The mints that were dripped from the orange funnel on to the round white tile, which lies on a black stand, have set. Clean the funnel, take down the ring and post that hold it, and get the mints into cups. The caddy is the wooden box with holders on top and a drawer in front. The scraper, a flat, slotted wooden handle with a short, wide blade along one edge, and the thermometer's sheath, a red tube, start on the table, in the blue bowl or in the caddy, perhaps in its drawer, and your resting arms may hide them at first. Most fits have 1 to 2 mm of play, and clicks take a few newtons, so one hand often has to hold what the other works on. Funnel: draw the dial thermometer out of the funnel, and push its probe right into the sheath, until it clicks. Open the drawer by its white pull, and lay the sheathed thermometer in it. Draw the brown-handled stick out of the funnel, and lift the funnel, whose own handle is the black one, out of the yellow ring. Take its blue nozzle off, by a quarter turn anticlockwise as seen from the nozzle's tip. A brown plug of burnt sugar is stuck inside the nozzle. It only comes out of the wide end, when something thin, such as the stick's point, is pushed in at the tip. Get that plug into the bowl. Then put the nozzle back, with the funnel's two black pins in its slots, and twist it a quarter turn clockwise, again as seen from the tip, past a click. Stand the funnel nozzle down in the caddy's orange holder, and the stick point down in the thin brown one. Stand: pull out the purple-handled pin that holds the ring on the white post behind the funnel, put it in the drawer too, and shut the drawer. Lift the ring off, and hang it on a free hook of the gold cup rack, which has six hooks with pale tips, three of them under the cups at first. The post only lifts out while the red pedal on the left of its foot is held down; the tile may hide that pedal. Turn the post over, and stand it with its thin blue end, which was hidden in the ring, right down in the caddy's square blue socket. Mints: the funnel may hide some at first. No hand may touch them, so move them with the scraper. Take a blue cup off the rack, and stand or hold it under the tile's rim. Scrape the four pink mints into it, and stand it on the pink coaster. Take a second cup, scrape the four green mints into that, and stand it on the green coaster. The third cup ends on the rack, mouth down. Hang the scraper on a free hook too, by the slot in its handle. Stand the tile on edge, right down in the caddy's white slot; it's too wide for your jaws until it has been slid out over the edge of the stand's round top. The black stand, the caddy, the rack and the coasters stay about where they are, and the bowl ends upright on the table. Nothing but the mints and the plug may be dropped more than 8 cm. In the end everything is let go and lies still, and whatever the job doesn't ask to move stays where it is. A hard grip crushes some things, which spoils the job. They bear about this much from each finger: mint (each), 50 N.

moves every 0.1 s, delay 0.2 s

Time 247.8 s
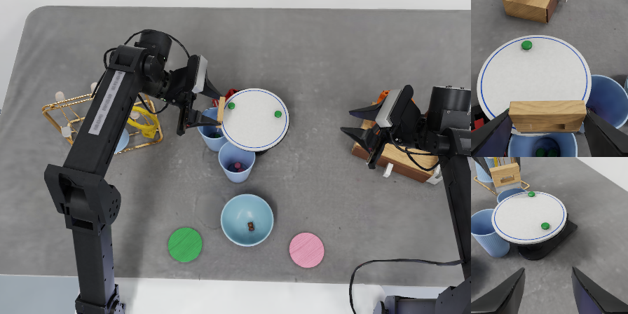C569 R551687340425550544550500586039 L488698352577563491488500401057

L536499505499494501490
L533499507500494501490
L533499507500493501490
L534499508500493500490
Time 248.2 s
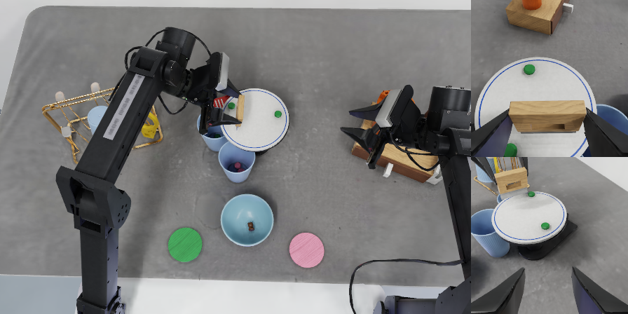C569 R551687340425550544550500586039 L500697352577563493492499400057

L534499508500493500490
L521499506500495501490
L517499505500495501490
L516499506501495501490
